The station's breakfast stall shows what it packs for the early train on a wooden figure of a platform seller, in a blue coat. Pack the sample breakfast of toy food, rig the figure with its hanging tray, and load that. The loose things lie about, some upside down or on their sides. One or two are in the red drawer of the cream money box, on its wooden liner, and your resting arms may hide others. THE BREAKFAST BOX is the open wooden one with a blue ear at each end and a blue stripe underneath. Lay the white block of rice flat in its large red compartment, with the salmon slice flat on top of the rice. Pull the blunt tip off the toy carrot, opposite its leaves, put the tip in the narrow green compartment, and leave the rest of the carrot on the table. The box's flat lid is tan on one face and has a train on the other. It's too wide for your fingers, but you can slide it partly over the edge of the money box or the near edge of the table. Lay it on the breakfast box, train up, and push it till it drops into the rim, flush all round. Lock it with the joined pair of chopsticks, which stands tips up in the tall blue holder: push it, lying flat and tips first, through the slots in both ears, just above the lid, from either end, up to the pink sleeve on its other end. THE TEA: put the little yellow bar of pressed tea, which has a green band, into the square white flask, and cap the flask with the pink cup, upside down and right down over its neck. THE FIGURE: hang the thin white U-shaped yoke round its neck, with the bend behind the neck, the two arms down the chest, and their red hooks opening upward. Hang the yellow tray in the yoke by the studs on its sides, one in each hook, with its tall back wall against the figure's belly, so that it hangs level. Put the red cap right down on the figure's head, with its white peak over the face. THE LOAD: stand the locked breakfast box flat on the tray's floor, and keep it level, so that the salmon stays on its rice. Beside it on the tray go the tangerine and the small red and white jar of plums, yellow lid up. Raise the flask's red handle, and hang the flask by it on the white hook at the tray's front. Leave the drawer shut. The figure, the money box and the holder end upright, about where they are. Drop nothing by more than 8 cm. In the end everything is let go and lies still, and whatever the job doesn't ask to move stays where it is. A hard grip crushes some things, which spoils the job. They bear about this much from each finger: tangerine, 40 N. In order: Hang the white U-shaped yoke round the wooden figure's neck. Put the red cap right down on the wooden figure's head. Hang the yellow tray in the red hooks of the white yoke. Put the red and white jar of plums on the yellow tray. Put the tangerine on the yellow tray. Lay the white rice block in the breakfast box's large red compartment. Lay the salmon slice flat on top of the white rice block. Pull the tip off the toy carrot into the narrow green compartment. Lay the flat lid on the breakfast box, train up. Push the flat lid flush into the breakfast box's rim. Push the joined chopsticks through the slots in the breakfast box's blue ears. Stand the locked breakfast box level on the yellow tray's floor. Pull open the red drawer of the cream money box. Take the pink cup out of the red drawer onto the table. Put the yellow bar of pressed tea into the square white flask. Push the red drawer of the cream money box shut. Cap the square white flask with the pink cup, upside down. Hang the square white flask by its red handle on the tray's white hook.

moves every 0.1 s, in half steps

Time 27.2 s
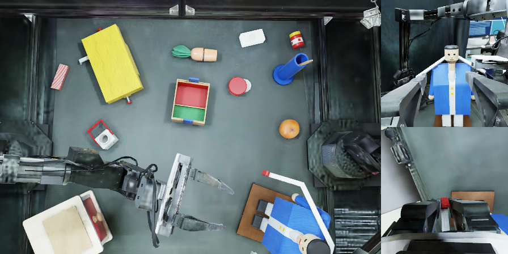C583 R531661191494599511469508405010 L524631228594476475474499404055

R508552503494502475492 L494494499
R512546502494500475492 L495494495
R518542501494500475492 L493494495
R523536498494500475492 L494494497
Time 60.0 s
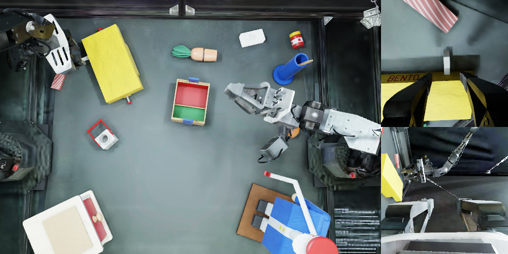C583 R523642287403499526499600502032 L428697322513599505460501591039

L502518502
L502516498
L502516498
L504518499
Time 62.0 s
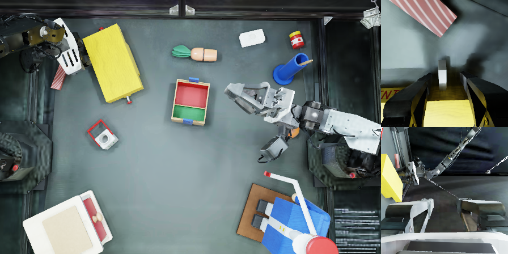C583 R523642287403499526499600502032 L430707325514599507458500591039

L498504498
hold
L499502496
L501498496
L499500496500500502461
L500498498500500500461
L500500498500502500476
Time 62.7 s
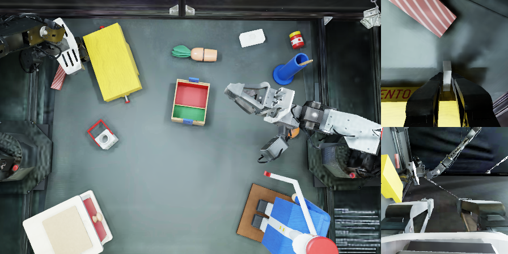C583 R523642287403499526499600502032 L430707326514599507458499591008

L501500496500502500493
L501500496498502500493
L501500496498500500493
hold
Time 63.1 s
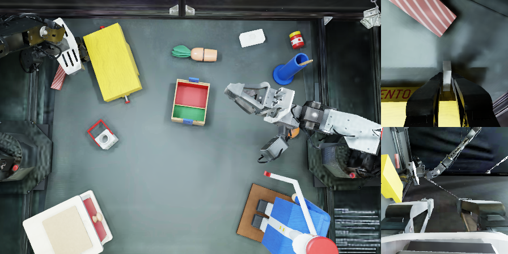C583 R523642287403499526499600502032 L430707325514599507458500591008

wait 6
L498494498
L500488498
L500474500
L500462502
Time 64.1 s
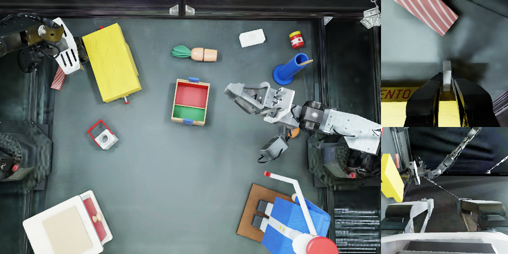C583 R523642287403499526499600502032 L430705325514599506458501591008

L502456502
L501452504
L499464504
L499474504
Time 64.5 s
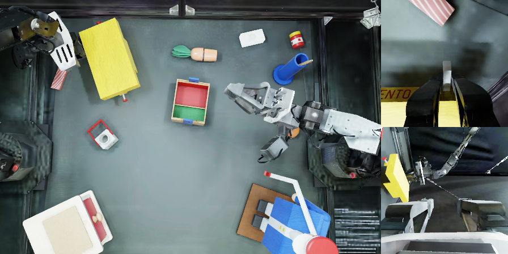C583 R523642287403499526499600502032 L430698325514599506459501591008

L500486502
L500492502
L499496504
L499498504
L501498504
L501498504
L501498504
L501496504
hold
L501498504
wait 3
L501498504
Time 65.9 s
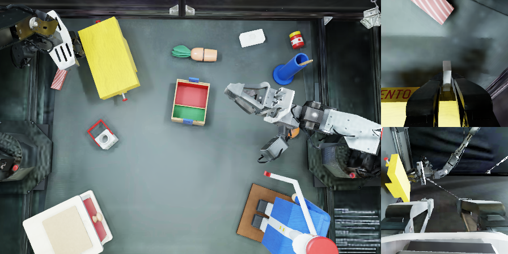C583 R523642287403499526499600502032 L430697325514599506458500591008

hold
hold
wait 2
R464500508500498500500 L498486500
R431502515498496498500 L498474500
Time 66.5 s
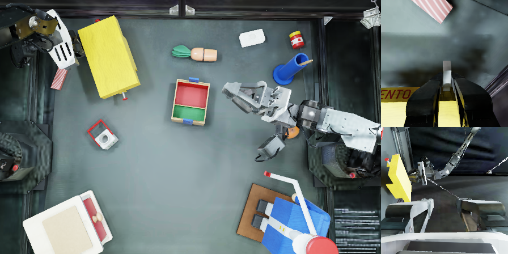C583 R520643288403500526500600501032 L430696325514599506458500591008

R443496513 L502440498506506499493
R471492503 L504414499512510498493
R490492496 L509402497529520497493
R495492495 L513402494541530497493
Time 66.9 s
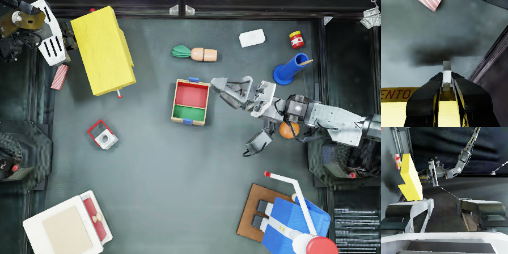C583 R515643290403501525501600501032 L431681326517597517464490593008

R497492495 L518410491549538498493
R497490495 L516424486549538500493
R497490495 L519434483549538500493
R497490495 L521436483548538502493
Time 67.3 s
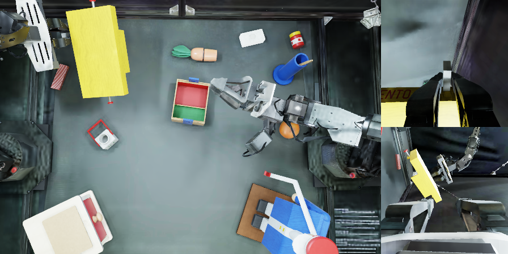C583 R515644290403501525501600501032 L434665325525587542484461591008

R497490495 L525442482548540504493
R497490495 L530446481548540504493
R497488495 L532452479546542506493
R497490495 L536456478545542508493
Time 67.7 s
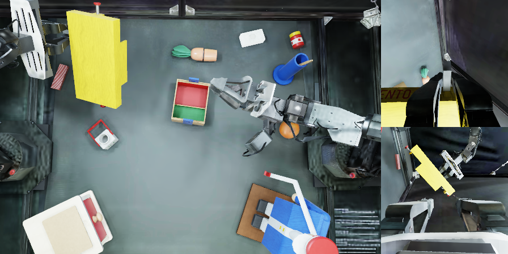C583 R515643290403501525501600501032 L439653322537572559504436577008

R497490495 L540460476545542508493
R497492495 L543464475547542508493
R497492495 L547472471545544509493
R499494496 L550474470545544511493
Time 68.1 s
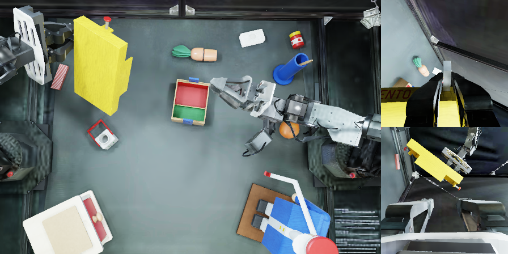C583 R515643290403501525501600501032 L447645318551555566522418552008

R499494496 L554478468544544513493
R499492496 L558484465544546513493
R499494496 L561490461544546513493
R499494496 L563492460544544513493
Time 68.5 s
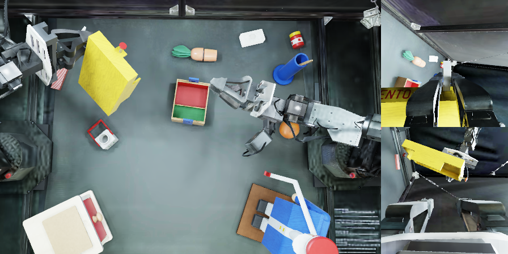C583 R515643290403501525501600501032 L455640313563542565535410524008

R499494496 L568500457544546517493
R499492496 L570504455544546517493
R499494496 L574512456542546517493
R499494496 L577514452544546517493
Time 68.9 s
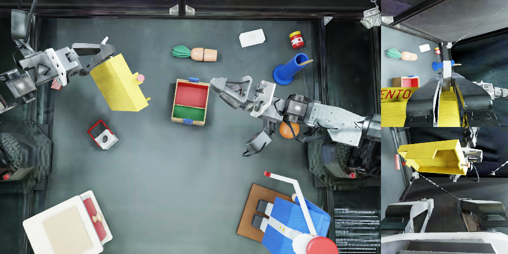C583 R515643290403501525501600501032 L468637305579530554544412485008

R499494496 L580518448544546515493
R499494496 L582516447544546513493
R499494496 L584508447545546509493
R499494496 L586504447544544505493
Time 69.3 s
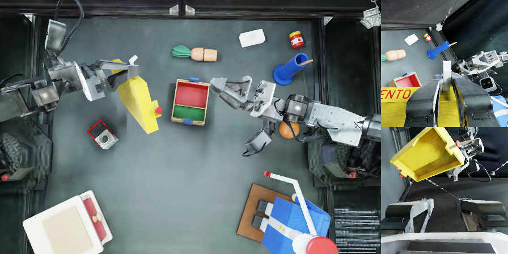C583 R515643290403501525501600501032 L481639296589524538542424451008

R499494496 L586500445546544502493
R498494498 L584500445547544500493
R499492496 L578500448547544498493
R498494498 L569500453547544496493
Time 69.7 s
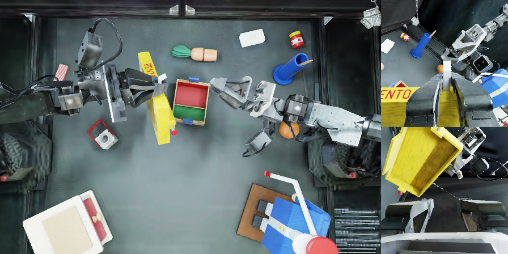C583 R515643289403501525501600501032 L495639287597516519525441423008

R498494498 L557502459550542494493
R498494498 L550502466550540492493
R498494498 L541502474551538488493
R498494498 L533502483551536486493
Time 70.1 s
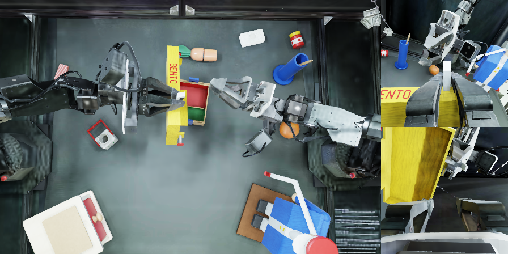C583 R515643289403501525501600501032 L503640280600509497500467406008

R498492498 L528502488549534484493
R498494498 L526500490547534483493
R498494498 L520500491537528486493
R500496498 L513500496526522488493
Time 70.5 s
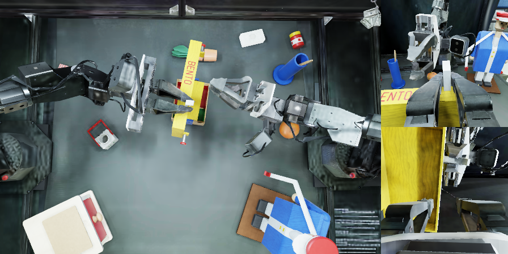C583 R514643289403501525501600501032 L507640277598504479479492402008

R498494498 L506498501515512492493
R498494498 L503498505507504495493
R498494498 L503498507
R498492498 L501496506
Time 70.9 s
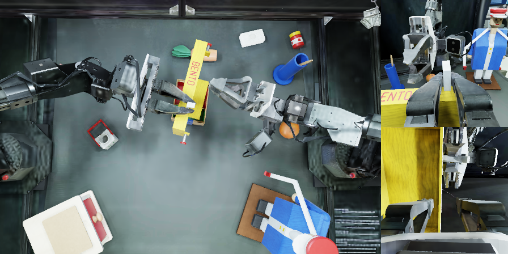C583 R514643289403501525501600501032 L508640277597503475475496403008

R498494498 L501496506
R500496498 L501496506
R500496498 L501496506
R500496500 L501496508
R500494498 L501496506
R500496500 L501496506
R500496500 L501498506
R500496500 L501498506
R500496500 L501498506
R500496500 L501498506
